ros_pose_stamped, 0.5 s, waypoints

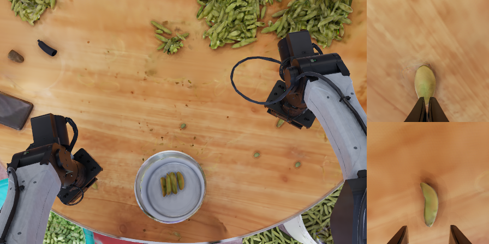R 426 -149 45, 0 0 -100, -48 -88 0, 32. L 274 298 34, 1 0 -100, 73 -69 0, 5. Camera 192 28 836, 26 6 -96, 2 -100 -6
right_pose: {position: {x: 0.4259, y: -0.1493, z: 0.0448}, orientation: {x: -0.968, y: 0.249, z: 0.000, w: 0.001}}
right_gripper: {position: 0.0315}
left_pose: {position: {x: 0.2743, y: 0.2982, z: 0.0337}, orientation: {x: -0.918, y: -0.396, z: -0.004, w: 0.001}}
left_gripper: {position: 0.0049}

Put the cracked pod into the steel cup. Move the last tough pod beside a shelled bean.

right_pose: {position: {x: 0.4264, y: -0.1516, z: 0.0342}, orientation: {x: -0.970, y: 0.242, z: 0.003, w: 0.000}}
right_gripper: {position: 0.0317}
left_pose: {position: {x: 0.2716, y: 0.2996, z: 0.0291}, orientation: {x: -0.918, y: -0.396, z: 0.000, w: 0.002}}
left_gripper: {position: 0.0339}
